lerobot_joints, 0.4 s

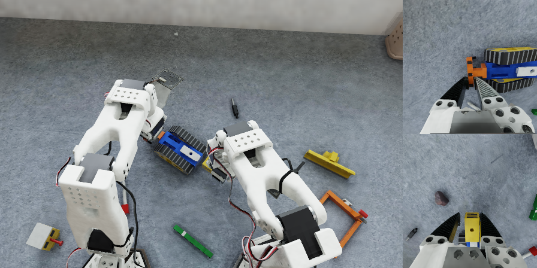R joints -23 -5 31 64 125, 154 -48 40, -1 -1 -100, -80 59 0, 21. L joints 4 23 -2 69 -112, 222 82 31, 0 0 -100, -52 -85 0, 7. Camera -2 0 553, 41 -1 -91, 3 -100 3
{"right_j1.pos": -22.9, "right_j2.pos": -4.8, "right_j3.pos": 30.9, "right_j4.pos": 63.9, "right_j5.pos": 124.7, "right_grip.pos": 19, "left_j1.pos": 4.3, "left_j2.pos": 23.1, "left_j3.pos": -1.9, "left_j4.pos": 68.9, "left_j5.pos": -111.7, "left_grip.pos": 6}

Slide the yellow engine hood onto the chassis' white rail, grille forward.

{"right_j1.pos": -24.0, "right_j2.pos": -5.6, "right_j3.pos": 30.9, "right_j4.pos": 64.0, "right_j5.pos": 124.6, "right_grip.pos": 0, "left_j1.pos": 4.3, "left_j2.pos": 23.1, "left_j3.pos": -1.9, "left_j4.pos": 68.9, "left_j5.pos": -111.7, "left_grip.pos": 0}
